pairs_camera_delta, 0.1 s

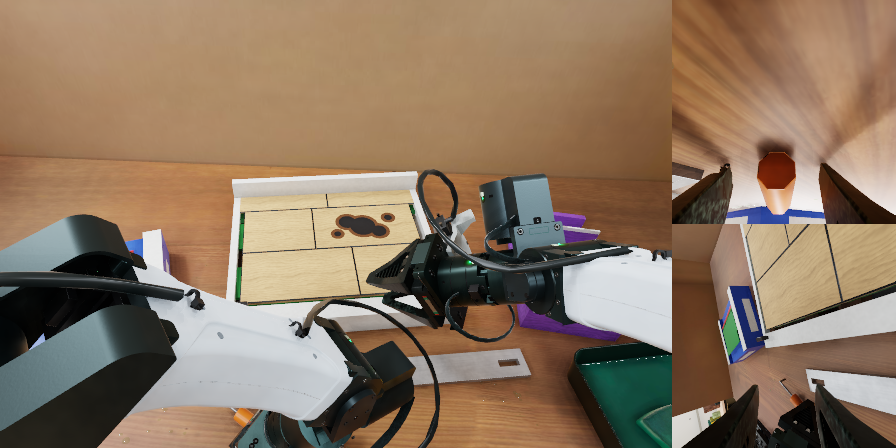R 62 80 571, -76 16 63, 53 70 47, 39. L -87 257 559, -41 45 79, -55 58 -61, 54. Camera 590, 3 -72 -69

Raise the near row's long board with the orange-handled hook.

R: position x=-22 y=+3 z=+7 rotation rx=-3.0 ry=+0.5 rz=+5.0 grip=-1 | L: position x=+0 y=+0 z=+0 grip=-1
